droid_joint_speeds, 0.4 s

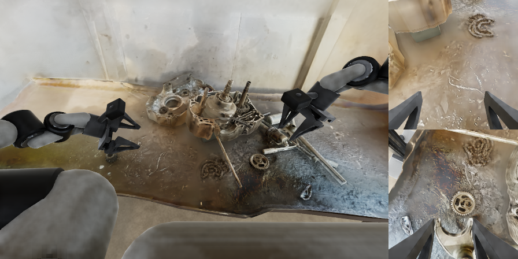R joints -49 80 -49 -120 14 -5 -74, 411 -185 187, -15 43 -89, 90 43 5, 40. L joints 16 107 5 -122 50 -21 -47, 443 232 130, 21 -78 -59, -98 -14 -16, 67. Torso joints 708. Base. Camera 62 58 550, 70 0 -72, 1 -100 0

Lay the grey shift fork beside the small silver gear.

[-0.02, -0.10, 0.10, 0.16, 0.48, -0.09, -0.12, 1.00, 0.16, -0.50, 0.24, -0.07, -0.04, -0.05, -0.10, 0.25, 0.000, 0.000, 0.000, 0.000]
